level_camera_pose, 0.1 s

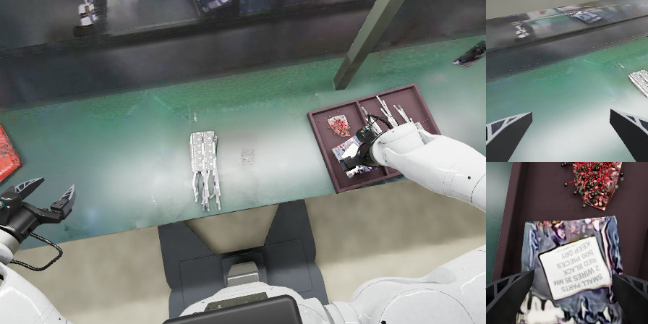R 357 913 251, -10 98 18, 89 0 46, 77. L -468 723 132, 16 60 78, 98 1 -22, 90. Camera 958, 0 97 26, 100 0 0
R589728313490598518589500546077 L383681283516560578598501478090

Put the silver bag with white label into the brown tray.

R590731313491598518589500546035
